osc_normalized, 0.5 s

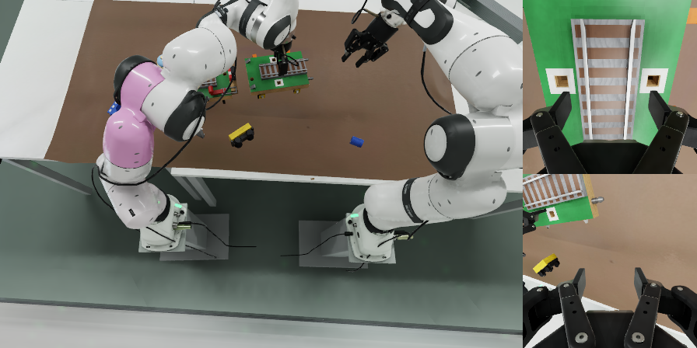R 470 -256 234, -18 42 -89, 0 -91 -42, 58. L 540 -21 104, 3 -1 -100, 97 23 3, 82. Camera -195 18 1042, 30 1 -95, 5 -100 1

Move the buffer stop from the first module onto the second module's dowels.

[0.031, 0.363, -0.066, -0.088, -0.046, 0.038, -0.33, -0.014, 0.051, 0.186, -0.004, 0.009, 0.004, -0.86]
